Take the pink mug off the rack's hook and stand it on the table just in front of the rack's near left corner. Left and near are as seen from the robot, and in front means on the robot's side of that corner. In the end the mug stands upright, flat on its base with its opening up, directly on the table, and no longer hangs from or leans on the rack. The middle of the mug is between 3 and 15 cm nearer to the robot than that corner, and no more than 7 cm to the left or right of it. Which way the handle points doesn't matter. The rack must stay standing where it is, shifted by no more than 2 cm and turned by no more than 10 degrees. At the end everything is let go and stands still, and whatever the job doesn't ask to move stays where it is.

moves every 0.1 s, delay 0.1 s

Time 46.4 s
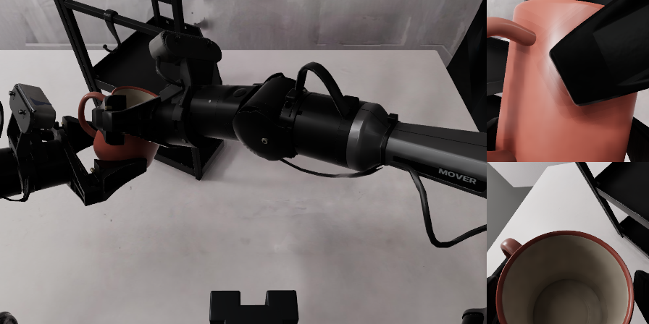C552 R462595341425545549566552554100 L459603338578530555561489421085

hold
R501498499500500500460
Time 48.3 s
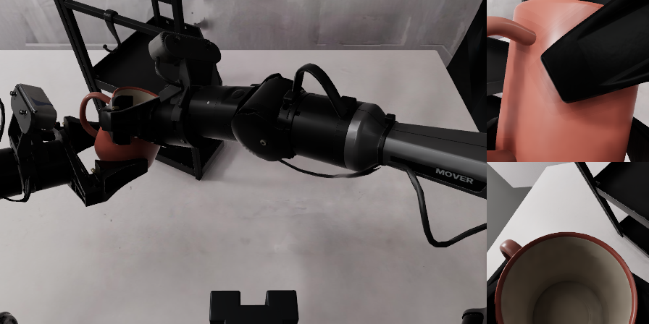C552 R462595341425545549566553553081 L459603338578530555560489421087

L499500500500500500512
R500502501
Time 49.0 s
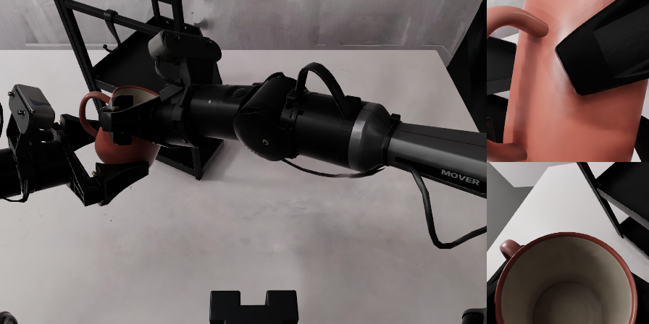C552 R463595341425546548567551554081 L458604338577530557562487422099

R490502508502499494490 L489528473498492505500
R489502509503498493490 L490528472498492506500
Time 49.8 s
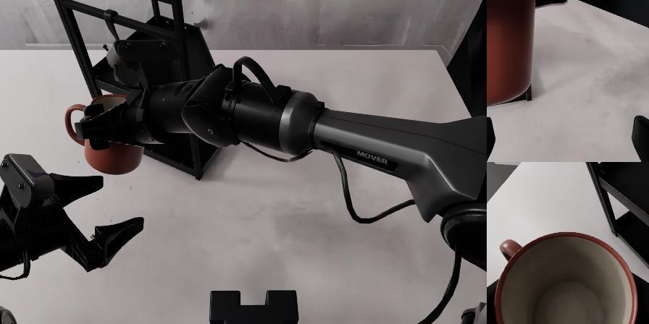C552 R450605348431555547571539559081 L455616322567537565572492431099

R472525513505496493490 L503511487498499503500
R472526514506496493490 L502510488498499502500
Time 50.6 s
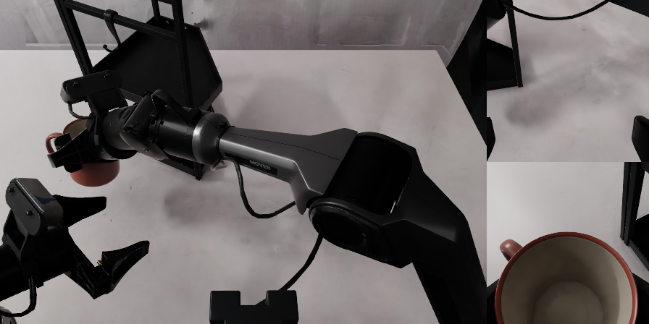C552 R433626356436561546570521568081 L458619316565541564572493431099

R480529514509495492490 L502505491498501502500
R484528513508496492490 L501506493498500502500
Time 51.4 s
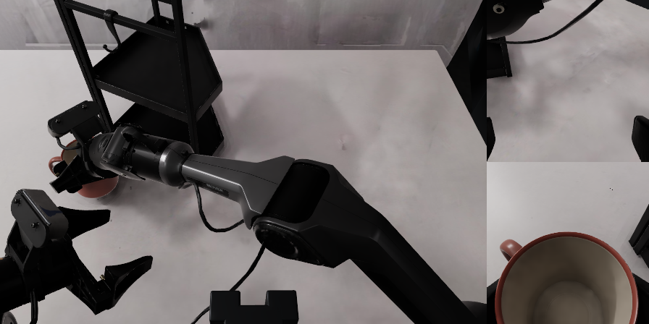C552 R426644361441564549566505575081 L459621311566545560570491430099

R497503503503499499490 L498504500
R497504503 L497505501500498502500
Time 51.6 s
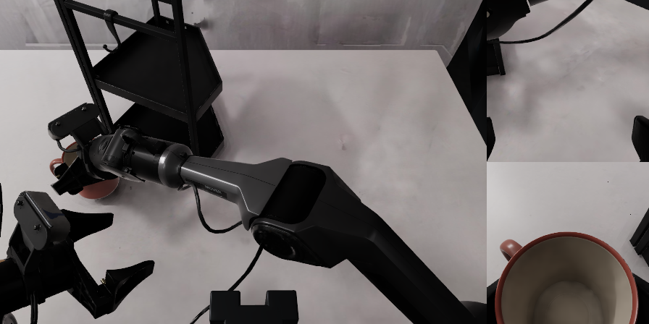C552 R426646362441564549566503575081 L460621311567545559570491429099

R496504503 L496505501
R496505503503499500490 L497506500499498502500
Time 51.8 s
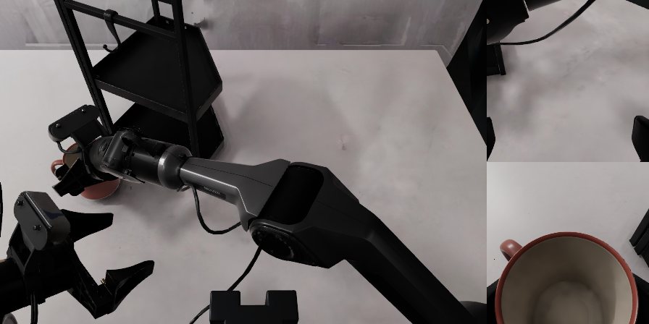C552 R426646362441564549566502575081 L460621311567545560570491429099

R497506502 L497506500
R498505501 L497505500
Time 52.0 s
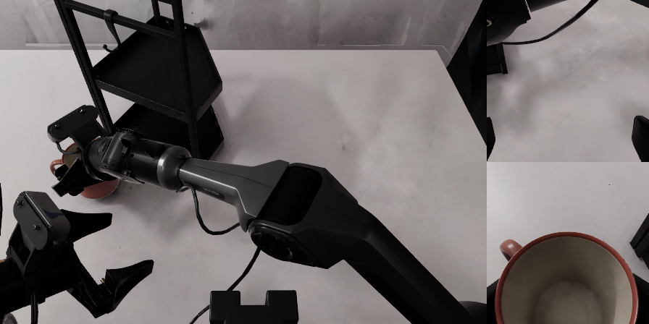C552 R425646362441563550565501576081 L459621311566545560570490429099

R499505501 L497505501
R499505500 L497504501
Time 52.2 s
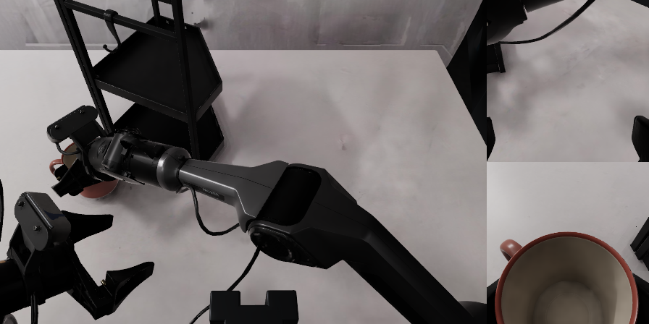C552 R425646362441563550565501576081 L460622311566546559570490429099

R499505500 L497504501
R499505500 L498503501
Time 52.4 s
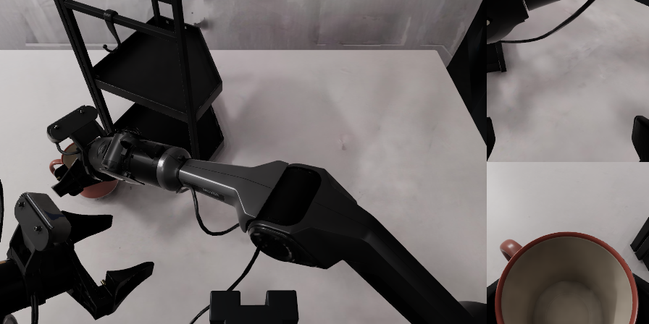C552 R425646362440563550565501576081 L459622311566546560570491430099

R500505501 L499502500
R500504500
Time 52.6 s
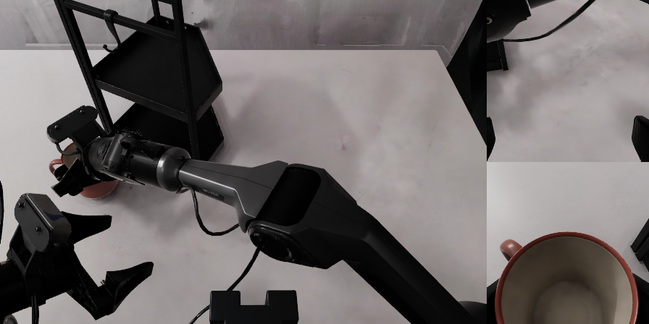C552 R425646363440562550565501576081 L459623311565546560571491430099

R500504500
R501504500
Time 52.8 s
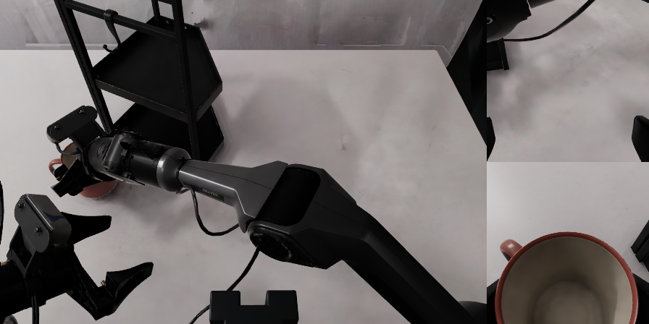C552 R425646363440562550565501576081 L459623311565546560571491430099

R501504500
R501504500
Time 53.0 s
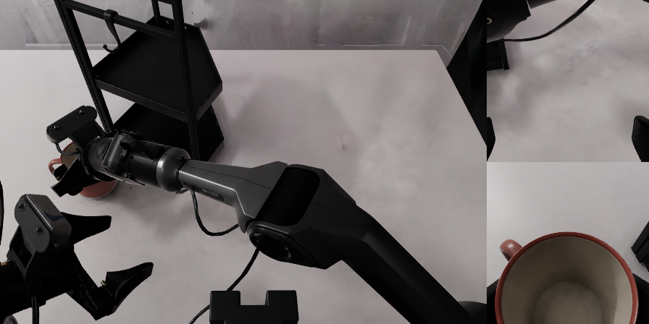C552 R424646363440562551565501576081 L459623311565546560571491430099

R501503500
R501503500
R501503499
R501503500
R501503500
R501502500
R501502499
R501502499
R501502500
R501502500
R501502500
R501502500
R501502500
R501502500
R501502500499500499520
R501502500499500499520
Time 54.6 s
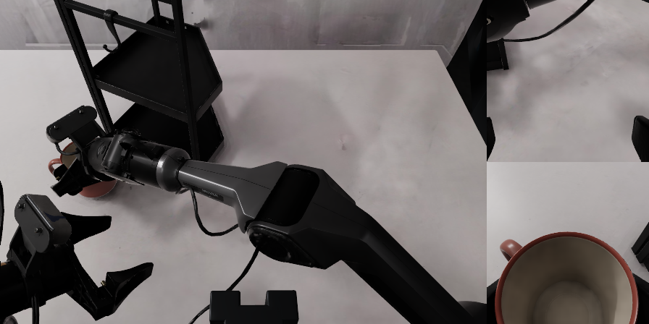C552 R424646363440562551565501576083 L459623311565546560571491430099

R501501499500500499515
R497488500
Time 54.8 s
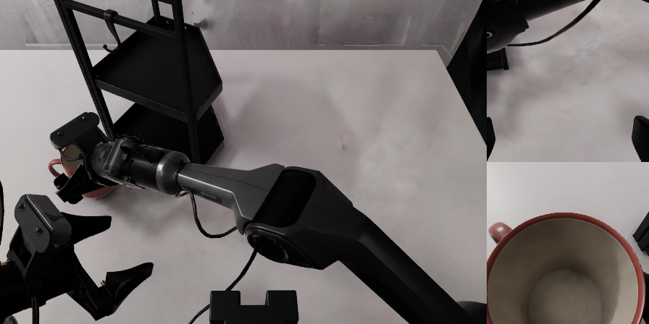C552 R426652362444566549566500576099 L459623311565546560571491430099

R495481501502499504500
R495481502502499504500
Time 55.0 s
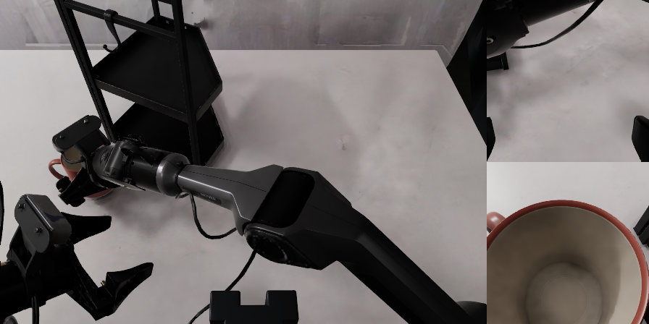C552 R426652362443566549565500576099 L459623311565546560571491430099

R495484501502499504500
R503477494501499503500
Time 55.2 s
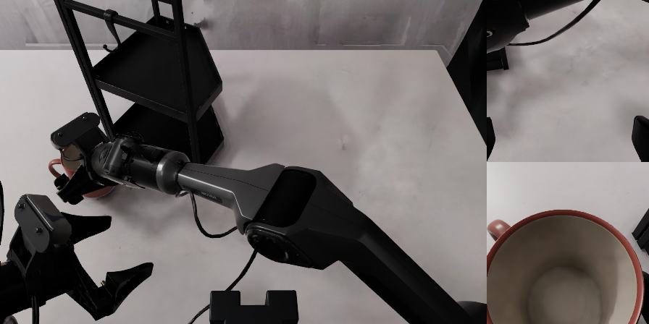C552 R426649362442565550565500576099 L459623311565546560571491430099

R511470488
R519465482
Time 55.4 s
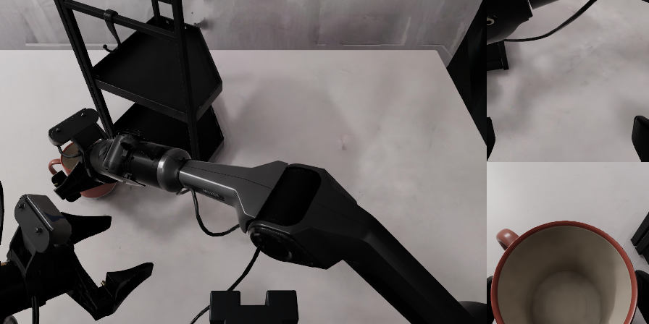C552 R426646361441564550565501576099 L459623311565546560571491430099

R522463480
R521468481
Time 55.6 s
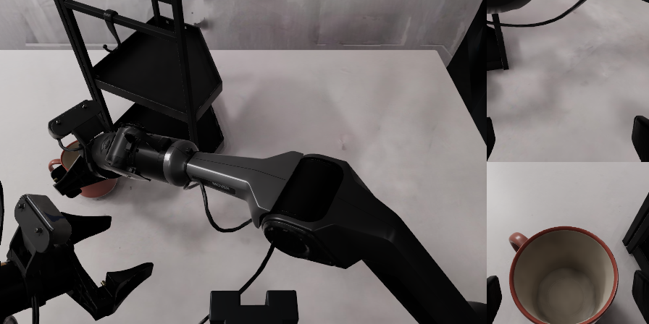C552 R431637358441563550565501576099 L459623311565546560571491430099

R519474483
R513487490
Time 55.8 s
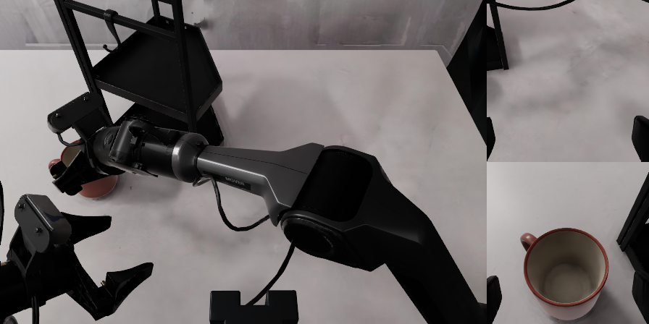C552 R433632356440563550565501576099 L459623311565546560571491430099

R507498495
R503505499
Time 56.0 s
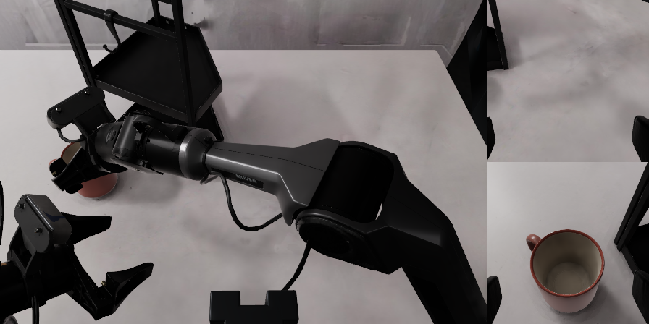C552 R434628354440562550565501576099 L459623311565546560571491430099

R503507500
R503507500
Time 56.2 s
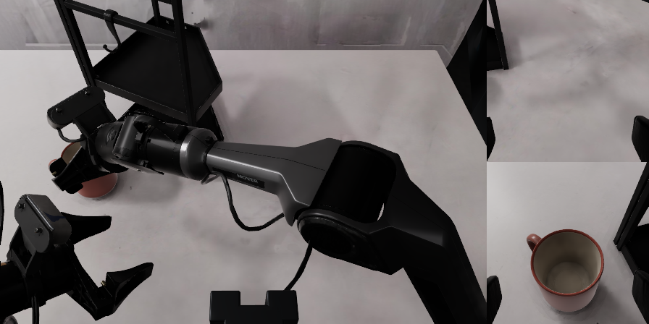C552 R434628354440562550565501576099 L459623311565546560571491430099

R502507500
R501505500
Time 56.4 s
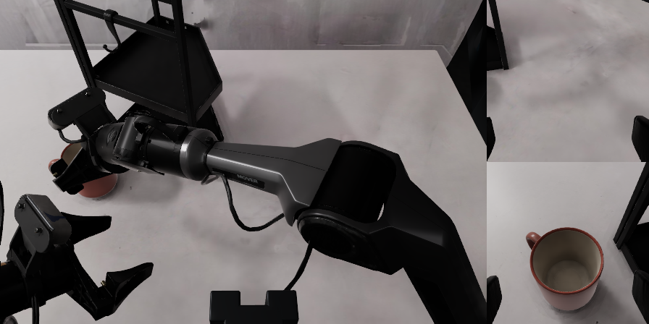C552 R435629354440563550565501576099 L459623311565546560571491430099

R501503500
R501503500
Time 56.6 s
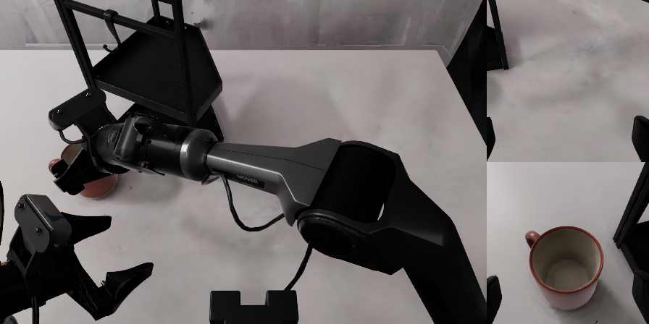C552 R435629354440563550565501576099 L459623311565546560571491430099

R501503500
hold
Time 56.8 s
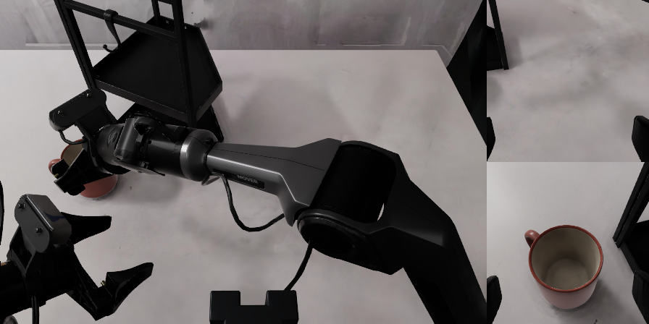C552 R435630354440563550565501576099 L459623311565546560571491430099

hold
hold
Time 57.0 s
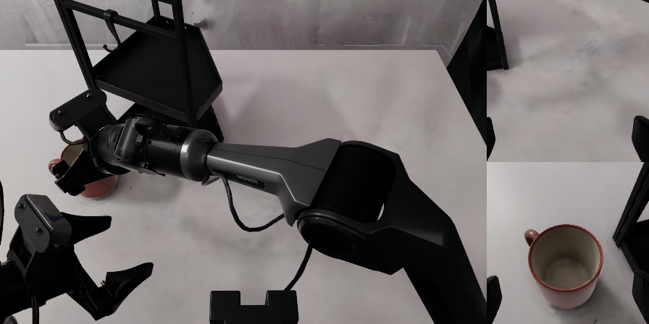C552 R435630354441563550565501576099 L459623311565546560571491430099

hold
hold
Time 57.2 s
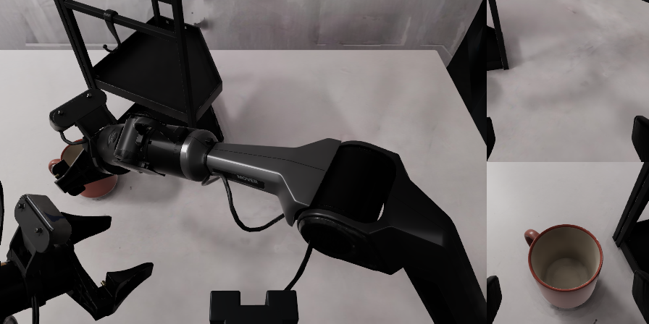C552 R435630354441563550565501576099 L459623311565546560571491430099

hold
hold
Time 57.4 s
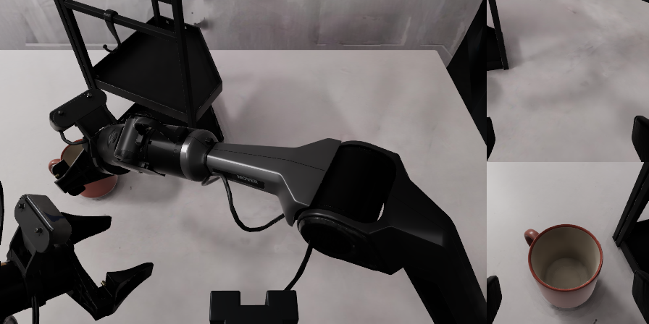C552 R435630354441563550565501576099 L459623311565546560571491430099

hold
hold
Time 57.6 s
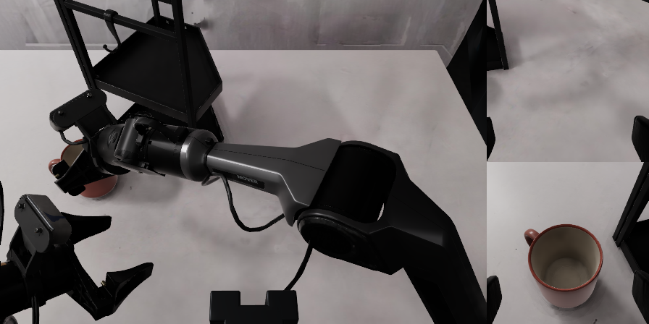C552 R435630354441563550565501576099 L459623311565546560571491430099

hold
hold
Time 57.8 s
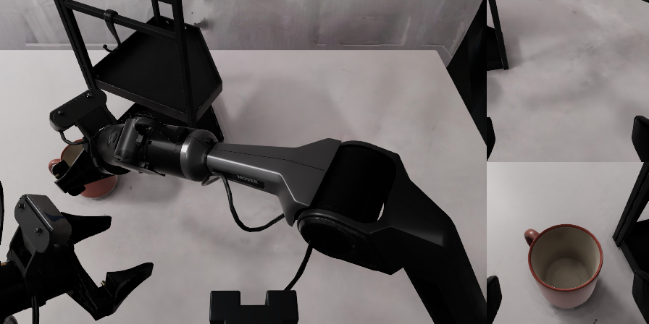C552 R435630354441563550565501576099 L459623311565546560571491430099

hold
hold
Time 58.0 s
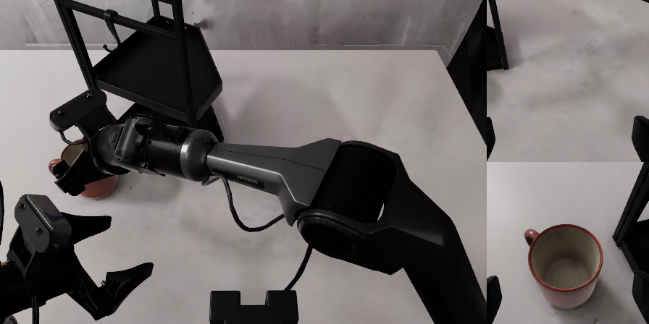C552 R435630354441563550565501576099 L459623311565546560571491430099

done
